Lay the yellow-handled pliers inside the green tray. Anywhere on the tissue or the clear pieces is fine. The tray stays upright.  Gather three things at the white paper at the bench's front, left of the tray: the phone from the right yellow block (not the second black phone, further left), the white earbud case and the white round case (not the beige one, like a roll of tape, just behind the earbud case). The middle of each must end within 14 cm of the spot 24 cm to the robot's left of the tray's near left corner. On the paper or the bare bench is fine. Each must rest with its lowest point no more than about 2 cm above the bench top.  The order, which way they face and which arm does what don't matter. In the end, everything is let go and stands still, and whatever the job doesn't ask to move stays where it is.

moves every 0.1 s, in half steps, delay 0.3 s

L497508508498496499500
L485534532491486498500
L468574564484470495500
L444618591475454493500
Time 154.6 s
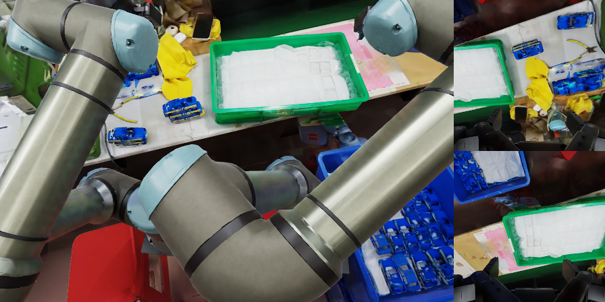C561 R581613382507588548401501512087 L440613398507586550400503509087

L415658601470440489500
L383694596466430488500
L357724578464424484500
L340740547464422484500
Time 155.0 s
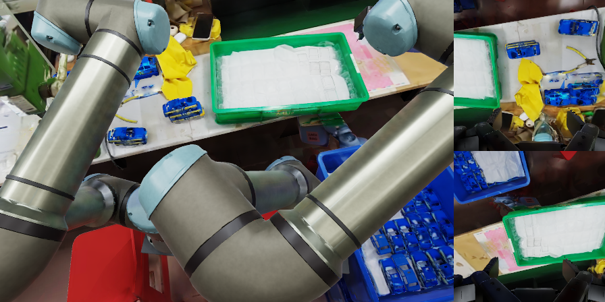C561 R581613382507588548401501512087 L431631412499592538402507483087

L335744515467424484500
L347730484470430486500
L369702463474438487500
L402658456479452488500
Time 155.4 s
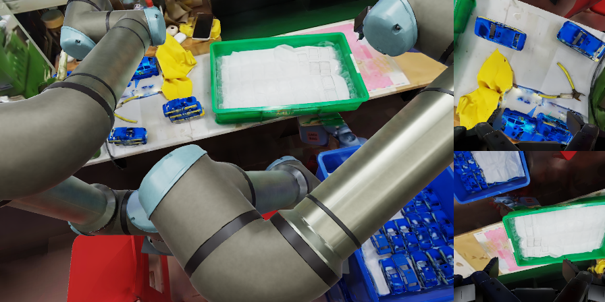C561 R581613382507588548401501512087 L403673423495599515422506437087

L439602467488470493500
L474546485494488498500
L495512496
L498500499
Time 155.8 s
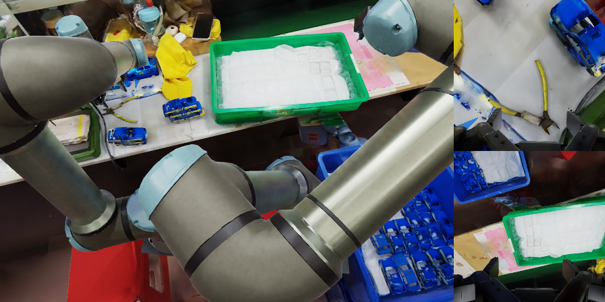C561 R581613382507588548401501512087 L384704416500600500447500415087

hold
hold
hold
hold
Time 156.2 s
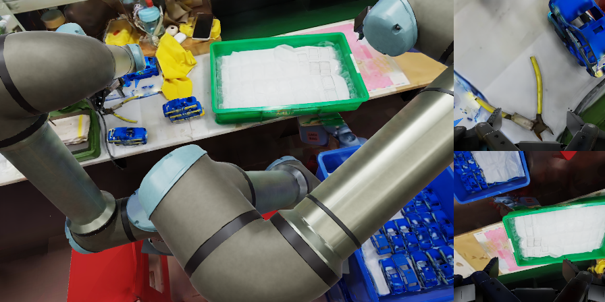C561 R581613382507588548401501512087 L383705415500600500448500415087

L502508494500500500480
L506516487500500500480
L506524479500500500460
L506526479500500500475
L505528484500500500468
L506530487500500500483
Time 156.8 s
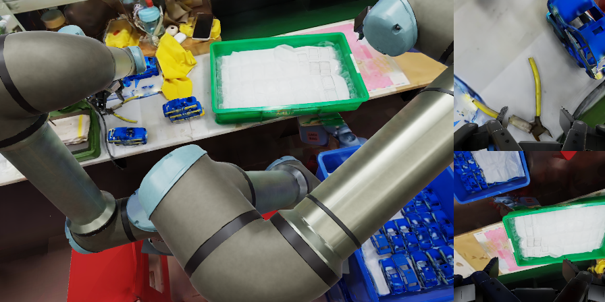C561 R581613382507588548401501512087 L383708413500600500448500415067

L503532492498500499484
L504532495498500499495
L501526498
L501520498
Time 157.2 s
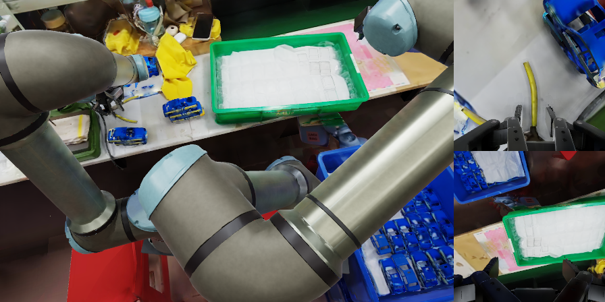C561 R581613382507588548401501512087 L384712411500600500448500415034

L501512498
L502508497
L501502498500500500470
L501502498500500500470
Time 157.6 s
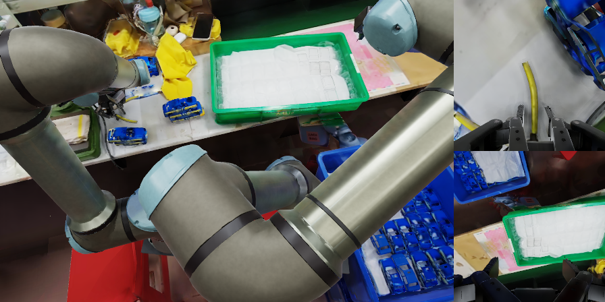C561 R581613382507588548401501512087 L384716411500600500448500415030

L501502498500500500471
L501502498500500500486
L501502498500500500491
L501502498500500500491
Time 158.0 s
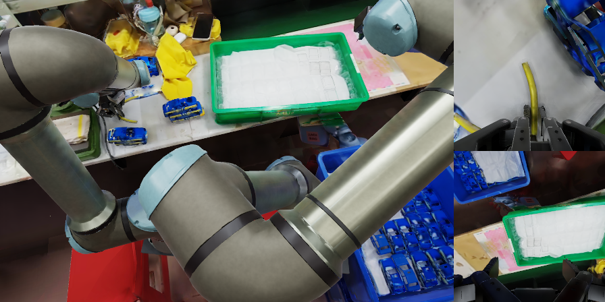C561 R581613382507588548401501512087 L384716411500600500448500415009

L501502498500500500491
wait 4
L506490499
L510480500
L512470502
L509466505
L509466505
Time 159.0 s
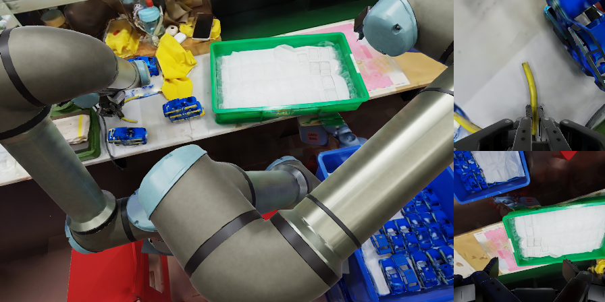C561 R581613382507588548401501512087 L385715411500600499448499415009

L509466505
L509468505
L509466505
L511466506
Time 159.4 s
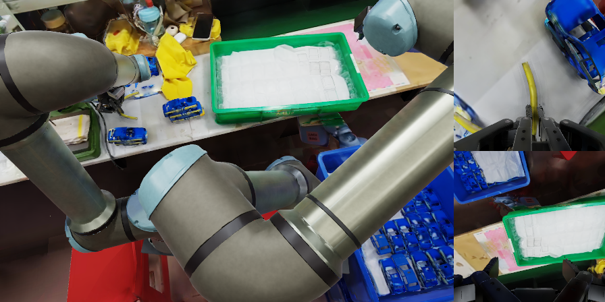C561 R581613382507588548401501512087 L386709411500600499448499415009

L511466506
L508466506
L509466505
L509466505
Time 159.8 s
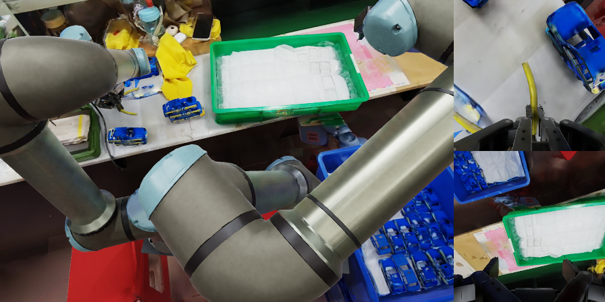C561 R581613382507588548401501512087 L388704412500600499448499415009

L509468505
L509468505
L509466505
L509466505
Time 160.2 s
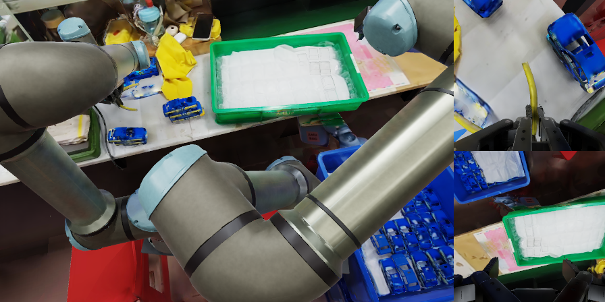C561 R581613382507588548401501512087 L390698413500600499448499415009

L509466505
L508478503
L503488502
hold
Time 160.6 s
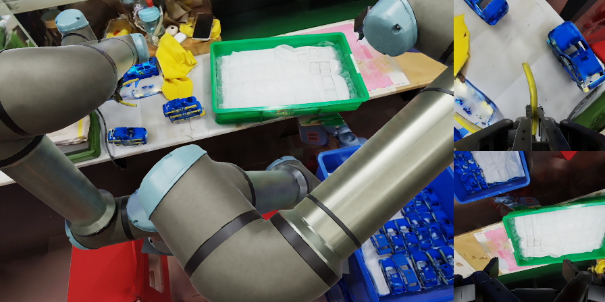C561 R581613382507588548401501512087 L391693413500600499448499415009

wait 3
L513498513500504500491
L548498543500516500491
L604498585500534500491
L665500618500552500491
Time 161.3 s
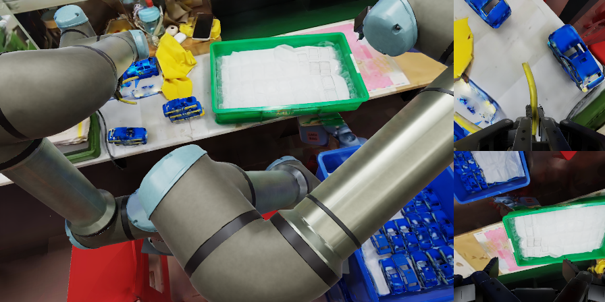C561 R581613382507588548401501512087 L392691414500600500447500415009

L721502634500566500491
L770504629500576500491
L686506578500552500491
L706506559500554500491
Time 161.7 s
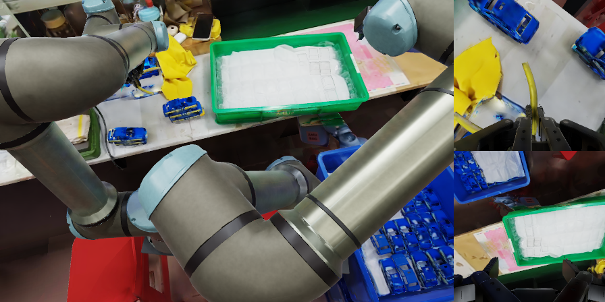C561 R581613382507588548401501512087 L418690432500600500426500433009

L747510545498560499491
L722508538498554499491
L712512512499550502491
L723512493499552502491
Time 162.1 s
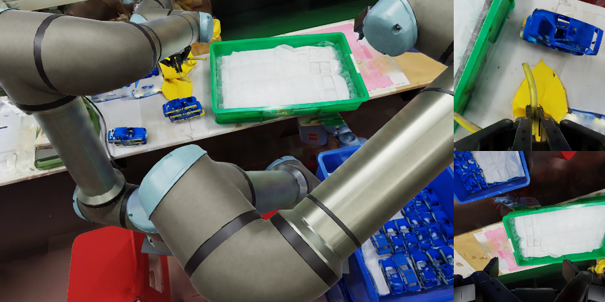C561 R581613382507588548401501512087 L460691447500600501406500467009

L783514481500564500491
L716514469500550500491
L636512473500530500491
L561506484500514500491
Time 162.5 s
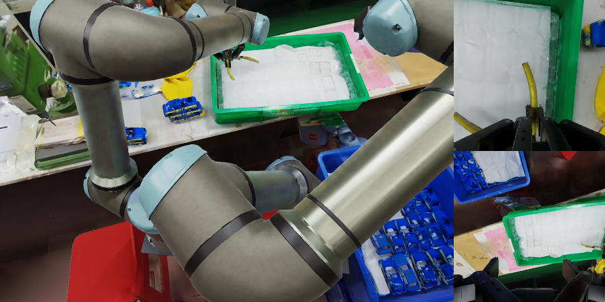C561 R581613382507588548401501512087 L503692447500600500400500501009

L514504496
hold
hold
L500504497
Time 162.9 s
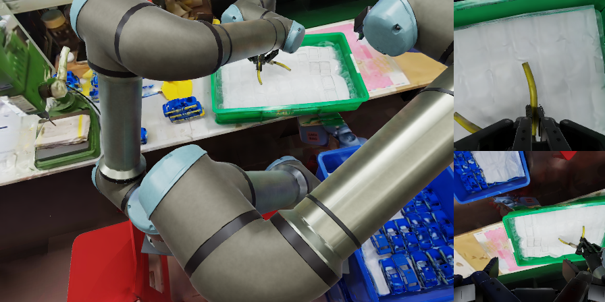C561 R581613382507588548401501512087 L520693444500600500401500515009

hold
hold
hold
hold
L500512500
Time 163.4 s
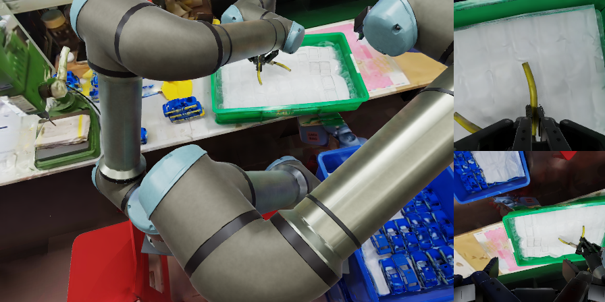C561 R581613382507588548401501512087 L520694444500600500401500515009

L500524500
L500534500
L500534500
L500532500
L500530500
L500522500
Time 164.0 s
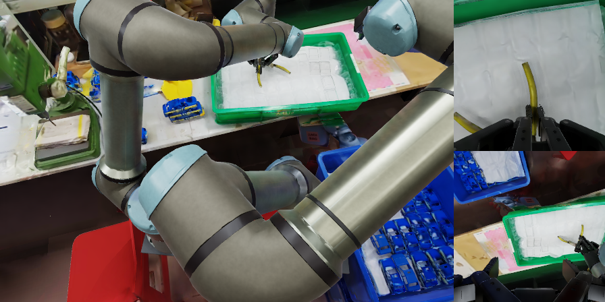C561 R581613382507588548401501512087 L520698444500600500401500515009

L500518500
L498516499
L498512499499500502526
L500506500499500502526
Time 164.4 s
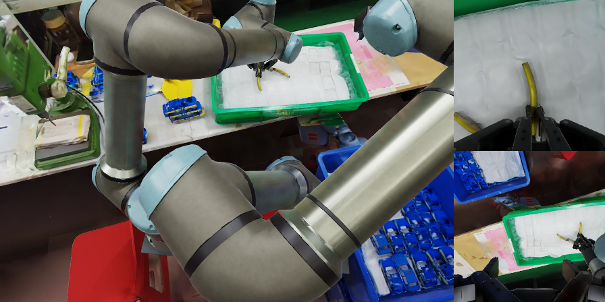C561 R581613382507588548401501512087 L520702444500600500401500515009

L500502500500500500526
L502500501500500500516
hold
hold
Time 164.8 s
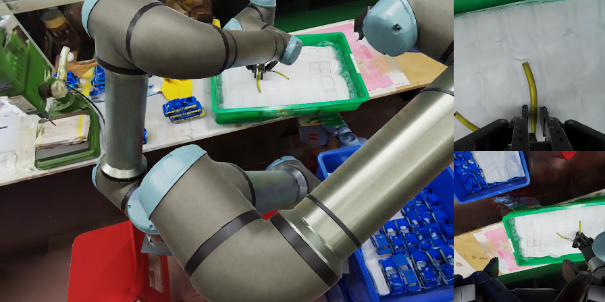C561 R581613382507588548401501512087 L520704444500600500401500515031

hold
hold
hold
hold
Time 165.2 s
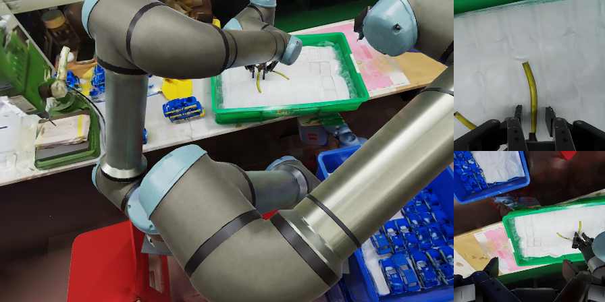C561 R581613382507588548401501512087 L520704444500600500401500515035

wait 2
L500492500500500500516
L500482500501498498516
L498474503504498498528
L496470505507496498516
L492474507510494500524
L489474507511492499513
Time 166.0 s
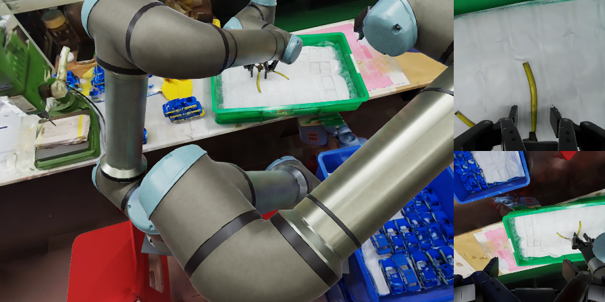C561 R581613382507588548401501512087 L520702444500600500401500514051

L489474507513492500523
L489474507511492499512
L493482505508494499511
L496490502
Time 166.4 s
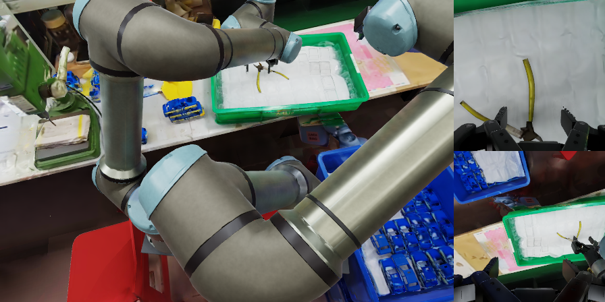C561 R581613382507588548401501512087 L519698445501600507400500510076

hold
hold
hold
hold
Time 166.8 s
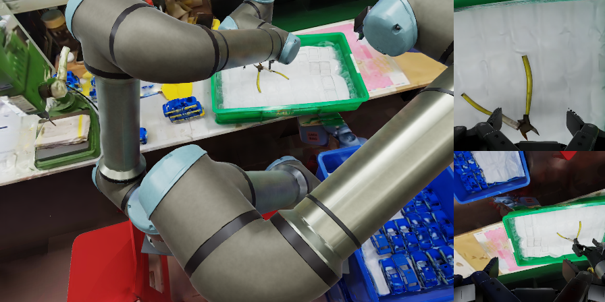C561 R581613382507588548401501512087 L518696446501599510400500507087

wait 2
L493500515503502500500
L472500552509502495500
L437498603520504491500
L397494643533504488500
L362486664541506489500
L333480666546506493500
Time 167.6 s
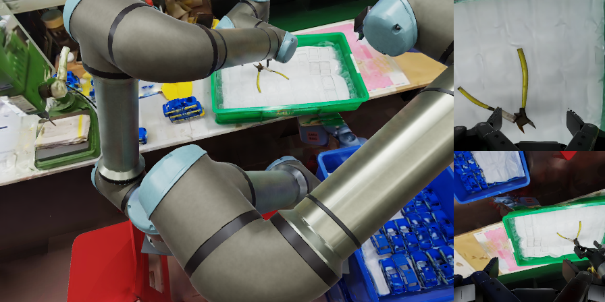C561 R581613382507588548401501512087 L513695454504599516400503508087

L318478652544504499500
L321474626542502505500
L348476592533500506500
L398484555523500506500
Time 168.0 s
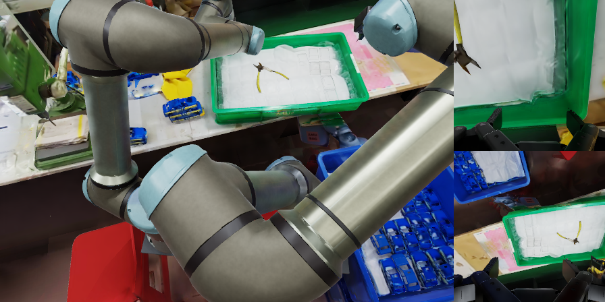C561 R581613382507588548401501512087 L485691484510590542401505513087

L454496522509500502500
L488504506
L500506500
L502504501
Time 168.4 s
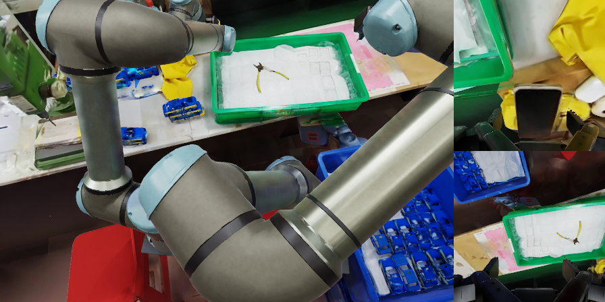C561 R581613382507588548401501512087 L464687496507582557401499514087

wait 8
L499510504499502502500
L500520510496502502500
L499526514
L499526517497502500500
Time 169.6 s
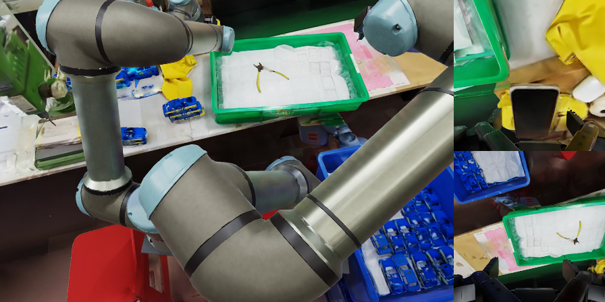C561 R581613382507588548401501512087 L464688496507582556401499514087

L499524514
L500524516
L498520509
L499516504
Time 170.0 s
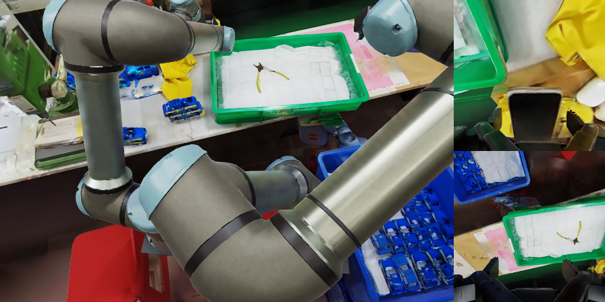C561 R581613382507588548401501512087 L464693499508584554401499515087

L497508500
L498506499
L498504499500500500460
L498502499500500500460
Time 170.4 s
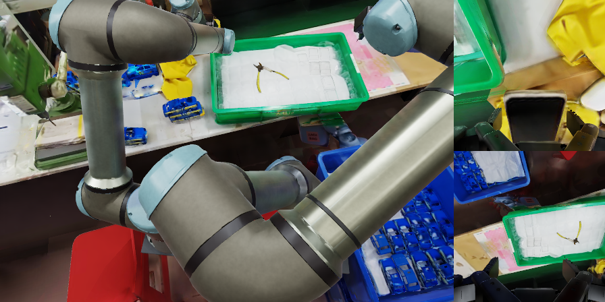C561 R581613382507588548401501512087 L464695500508583555401499515087

L498502499500500500460
L498502499498500499460
L498502499498500499460
L498502499499500502460
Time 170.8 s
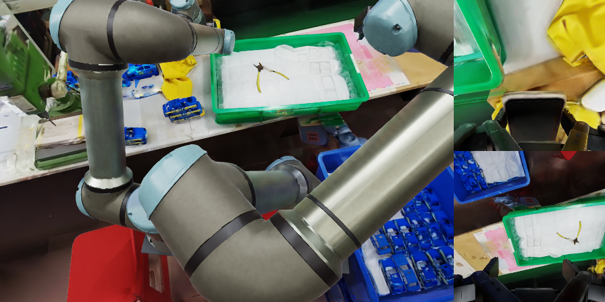C561 R581613382507588548401501512087 L465695500508583555401499515075

hold
hold
hold
hold
